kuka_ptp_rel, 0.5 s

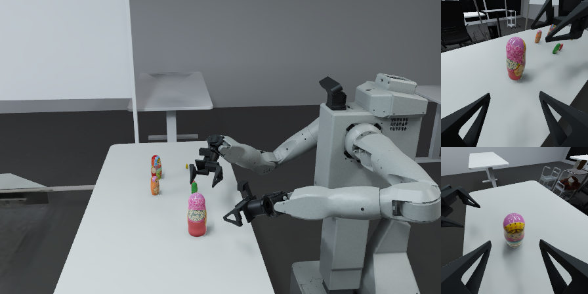R joints -52 -10 41 86 -24 -54 35, 681 185 183, 32 82 -48, 93 -36 1, 89. L joints 74 91 -85 -116 81 15 10, 578 352 137, 74 -52 -43, -57 -82 0, 89. Torso joints -520. Base. Camera 737 1763 911, -8 -94 -34, -100 8 0

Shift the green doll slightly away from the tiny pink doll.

R: PTP_REL {A1 2.10, A2 -8.97, A3 -1.10, A4 5.37, A5 -5.61, A6 -0.03, A7 -1.78}
R: GRIP(89.8)
L: PTP_REL {A1 1.63, A2 -0.55, A3 1.57, A4 -2.05, A5 1.35, A6 3.41, A7 -1.48}
L: GRIP(90.0)
